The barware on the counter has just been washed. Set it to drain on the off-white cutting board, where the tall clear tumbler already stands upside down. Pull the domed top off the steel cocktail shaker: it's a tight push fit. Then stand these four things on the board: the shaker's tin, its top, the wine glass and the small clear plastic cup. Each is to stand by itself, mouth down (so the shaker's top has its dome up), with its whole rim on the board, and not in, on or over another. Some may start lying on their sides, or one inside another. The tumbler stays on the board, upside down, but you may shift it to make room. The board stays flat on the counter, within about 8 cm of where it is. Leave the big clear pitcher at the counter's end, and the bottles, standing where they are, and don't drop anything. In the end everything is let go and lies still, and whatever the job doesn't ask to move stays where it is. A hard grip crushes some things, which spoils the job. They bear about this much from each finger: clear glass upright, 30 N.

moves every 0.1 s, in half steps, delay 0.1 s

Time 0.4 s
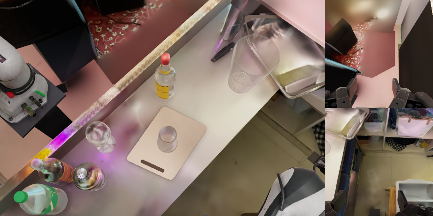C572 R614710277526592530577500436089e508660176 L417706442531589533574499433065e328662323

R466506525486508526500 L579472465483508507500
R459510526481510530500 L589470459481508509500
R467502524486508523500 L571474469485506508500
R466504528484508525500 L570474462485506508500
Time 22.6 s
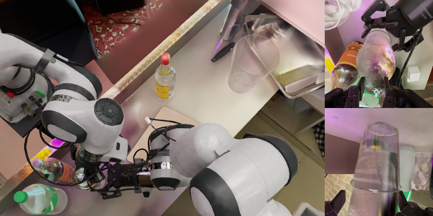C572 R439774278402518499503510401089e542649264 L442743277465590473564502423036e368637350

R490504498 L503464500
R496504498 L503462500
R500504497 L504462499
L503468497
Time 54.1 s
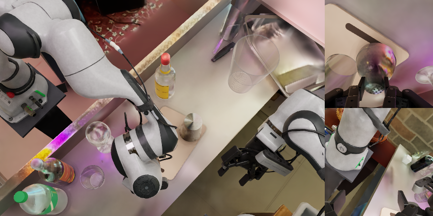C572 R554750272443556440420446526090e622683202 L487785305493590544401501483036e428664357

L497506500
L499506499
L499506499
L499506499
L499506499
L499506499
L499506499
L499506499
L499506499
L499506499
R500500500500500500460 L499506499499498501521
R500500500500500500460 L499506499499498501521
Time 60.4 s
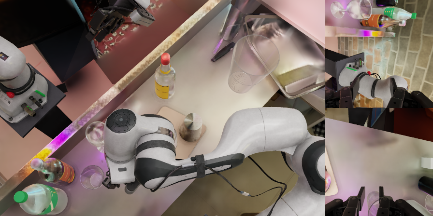C572 R467761273489595471443470423028e594691281 L448711375434551444471415457057e391640384

R425524539538472488500 L513490497492500499500
R429520541538472488500 L514490498492500499500
R452514540532478488500 L513492499492500499500
R461510543529480490500 L510496502
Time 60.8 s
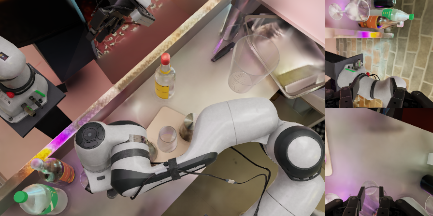C572 R454764273494598481452481414028e579686288 L449710374434549443471414459057e391640385

R468508545527482492500 L505498503
R473506545527482492500
R475506541526482493500
R479504540524482494500e452444481
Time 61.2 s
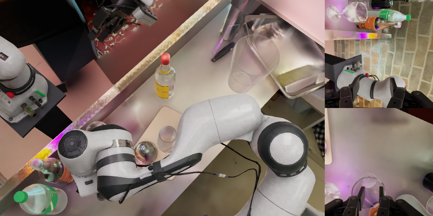C572 R448765273496599487457487411028e569683290 L450710374434547442471412461057e393641387

R483502539523484493500e457446482
R488500538522484494500
R491500538520484493500
R491500538520484493500
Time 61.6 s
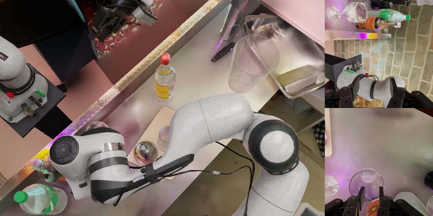C572 R443766274496600491461490409028e565682291 L450710374434547442471412461057e393641387

R493498538520486493500
R499496538519488491500
R506496537519490491500
R510494539517490493500
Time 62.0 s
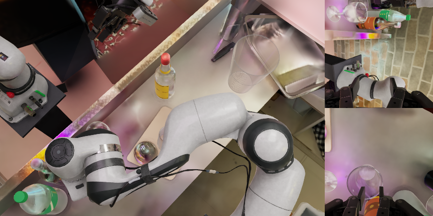C572 R441767274497600492463491408028e562683291 L450710374434547442471412461057e393641387

R512494538517490493500
R512494538517490493500
R512494535517492493500 L497502497
R512494529515496492500 L497502497
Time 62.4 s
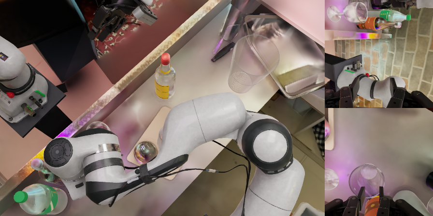C572 R441767275497600494465493406028e561681291 L450710374434548442471413461057e393641386

R510496523513498494500 L497504497
R508496515509500495500 L497504497
R505498509506500498500 L497504497
R504498502
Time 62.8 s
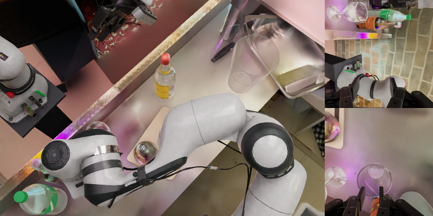C572 R442766279500600500467500406028e560677289 L450710374434548442471413461057e392641386

R503500495
R503502492
R502502490
R501502492
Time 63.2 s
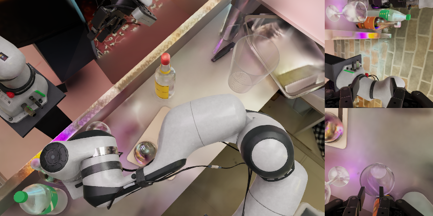C572 R442766279500600502467502406028e560674287 L450710374434548442471413461057e392641386

R502502493
R500500494
R500500494
R500500494
R500500494
R498524494
R495544491
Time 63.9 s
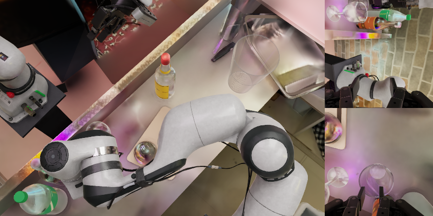C572 R442766279500600501467501406028e559675287 L450710374434548442471413461057e392641386

R495544494
R493548498
R491542502
R490540504
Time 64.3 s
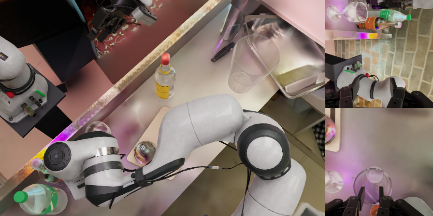C572 R443772277501600498466498406028e558675288 L450710374434548442471413461057e392641386

R490530504505500503500
R490528504505500503500
R490526504505500503500
R490526504505502503500
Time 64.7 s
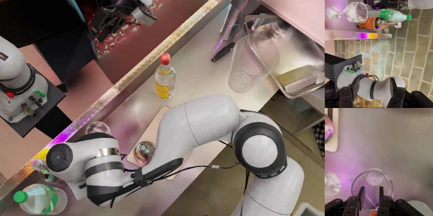C572 R443776278502600498467499406028e557676289 L450710374434548442471413461057e392641386

R489528502505502503500
R489528502504502504500
R489528499504502504500
R489522499504502504500
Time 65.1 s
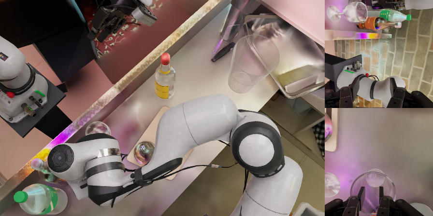C572 R443779278502600498468499405028e557677289 L450710374434548442471413461057e392641386

R489516499504502504500
R487510498504502504500
R487508498504502504500
R487508498504502504500
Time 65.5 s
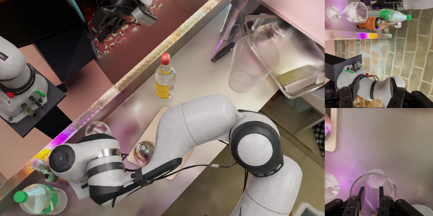C572 R443781278502600498468499405028e556677289 L450710374434548442471413461057e392641386

R487508498504502504500
R490508495
R493506495
R497504497
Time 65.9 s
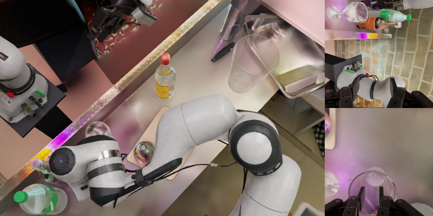C572 R442781278500600500468500405028e556679290 L450710374434548442471413461057e392641386

hold
R503500503
R504498504
R505498506
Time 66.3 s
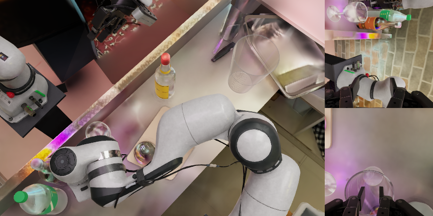C572 R441782277499600499467499406028e556681291 L450710374434548442471413461057e392641386

R505498506
R502498506
R501496504
R501496504
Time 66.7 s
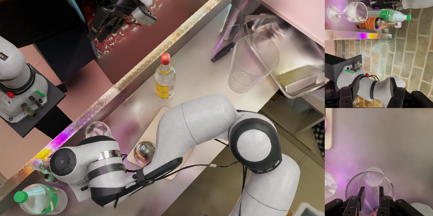C572 R441782277499600500467499406028e556681291 L450710374434548442471413461057e392641386

R501496504
R501496504501500499520
R501496504501502499520
R501496504500502500520
R498496504500500500507
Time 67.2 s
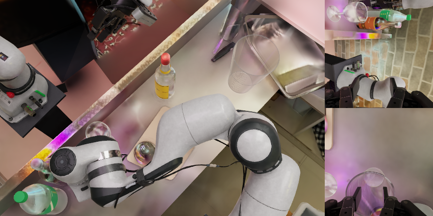C572 R442782277500600500467500406045e556681291 L450710374434548442471413461057e392641386

R500502503
R500508503
R501514501
R501518501
R501522501
R500524500
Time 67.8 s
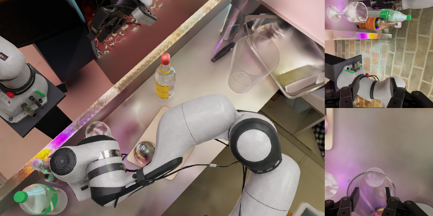C572 R442782278500600500466500406048e556681291 L450710374434548442471413461057e392641386

R499524499
R497522497
R497522497
R497522497
R496522496
R496522496
R499520496
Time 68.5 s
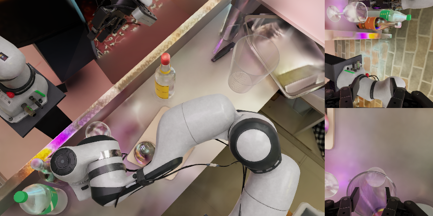C572 R442783278500600500467500406048e556681291 L450710374434548442471413461057e392641386

R500518497
R501518499
R501518499
R501518499
R501516499
R501516499
R501516499
R501516499
R501516499
R501516499
R501516499
R503488495 L501500501500500500532
R508458491 L501500501500500500532
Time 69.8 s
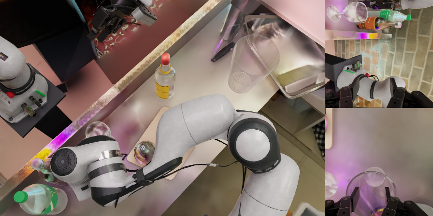C572 R441783278499600500467500406048e556681291 L450710374434548442471413461057e392641386

R508450491 L500500500500500500532
R526432475509498495500 L500500500500500500518
R545426457515498490500
R554434452516498488500
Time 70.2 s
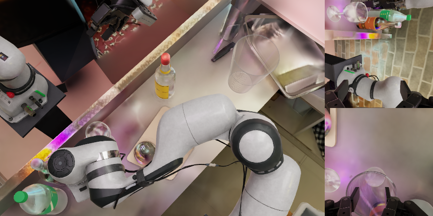C572 R441778278499600503468502405048e557679290 L450710374434548442471413461089e392641386

R570442443522496486500
R580452440528496483500e516400430
R590456436532494482500e515394423
R575466452526496485500
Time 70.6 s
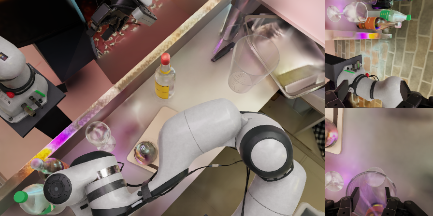C572 R447770269502599513471513405048e559673287 L450710374434548442471413461089e392641386

R579466457531496483500
R580464458532496482500
R581460455532496482500
R578454479537496481500
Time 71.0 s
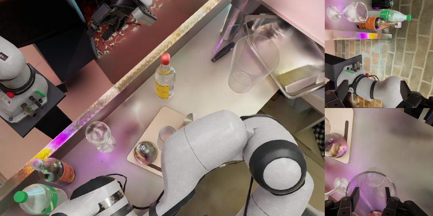C572 R456765262507596527476528407048e560664280 L450710374434548442471413461089e392641386

R575448509544494480500
R561450548544494480500
R548454572539496481500
R535458591538494482500
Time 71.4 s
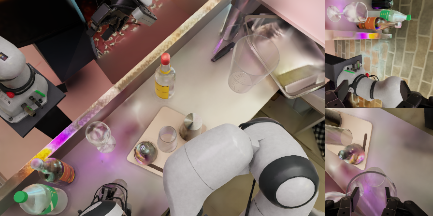C572 R464759263513588546482547414048e560658274 L450710374434548442471413461089e392641386

R522468574528494486500e503456446
R518468575528492486500e505460448
R516464582529490485500
R517458595535488482500
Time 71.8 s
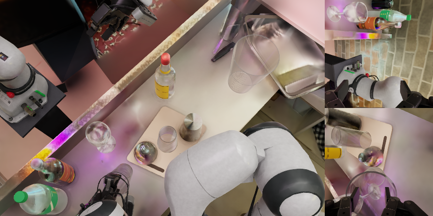C572 R468755273517580557485559421048e561654269 L450710374434548442471413461089e392641386

R515464575528490483500
R517464576528490483500
R518460580529490482500
R520456592534490481500
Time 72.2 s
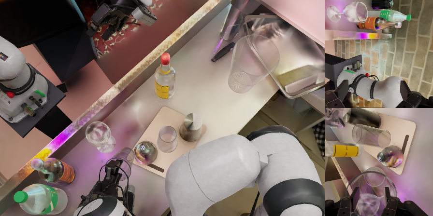C572 R469751285518571568490570429048e561652266 L450710374434548442471413461089e392641386

R518466572526492485500
R518468575528494489500
R519466582530496492500
R521462593534496494500
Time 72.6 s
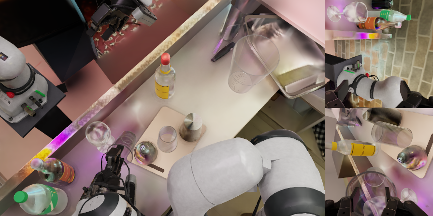C572 R470746296518561577494579439048e562650263 L450710374434548442471413461089e392641386

R520470573527498495500
R521470572527500497500e497474457
R518468575530500500500e494472454
R519464588535500504500
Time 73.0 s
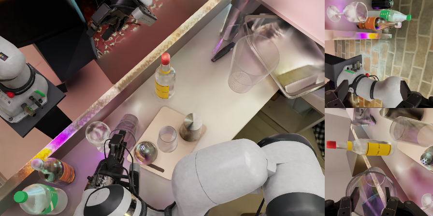C572 R472742308517550585495586450048e564649261 L450710374434548442471413461089e392641386

R516474569528500502500
R516476569528500502500 L506500498495502491500
R514472573531500505500 L512500492488502484500
R515466586535500506500 L516500488484502476500
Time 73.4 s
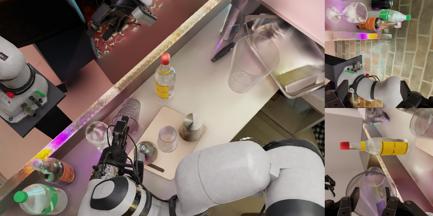C572 R474738319516538591492592462048e564647258 L450710374435548442469413462089e392641386

R514476567528502505500 L510498491488500481500
R514474570528502505500 L508498491487500479500
R509466577531500505500 L508498488486500478500
R509458591535500506500 L510500484485500474500
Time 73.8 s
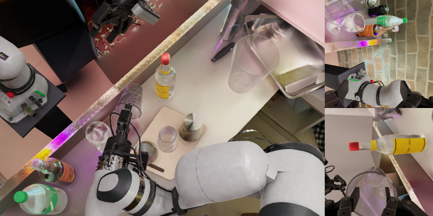C572 R476735329515526595488596475048e562645256 L453710372439550438460413470089e392640385

R508464576528502505500e435466445 L505500488490500480500
R500452567535502506500e409464434 L508500485486500475500
R491438559543502507500 L513500481479500468500
R473426521552500507500 L517500480475500463500
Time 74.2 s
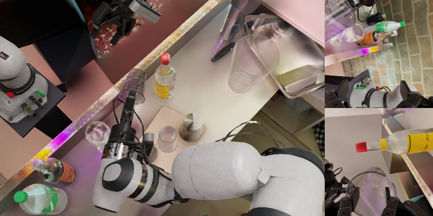C572 R479732340515515598484598488048e556643253 L456710370445551434449417478089e390640384

R459416483556500509500 L515502481474500462500
R458414465551500506500 L509502486482500471500
R457418445546500507500 L507500486483500472500
R468430437539502508500 L508500485485500474500
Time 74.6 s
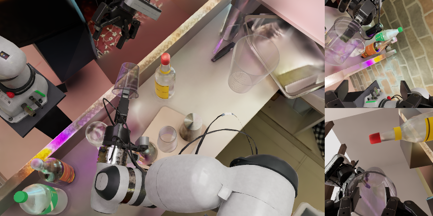C572 R473724339513492599479597510048e542641248 L459710368454551427435425489089e388639382

R474442432535504509500e451512511 L510500484483500472500
R486466448522506507500 L506500489488500481500
R500492470510508505500 L509500486485500474500
R513510491498510504500 L514498482479500468500
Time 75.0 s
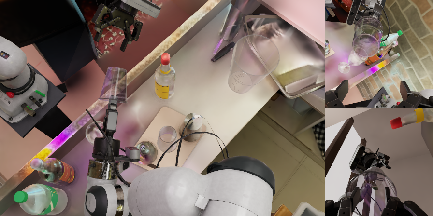C572 R466714329511473596475592529048e534642246 L461710366459549423426433496089e387638381

R521518503494510502500 L518498478474500462500
R521518506494510502500 L518500478473500460500
R520516504493510501500 L518500478471500459500
R518516503493510501500 L520500477471500459500
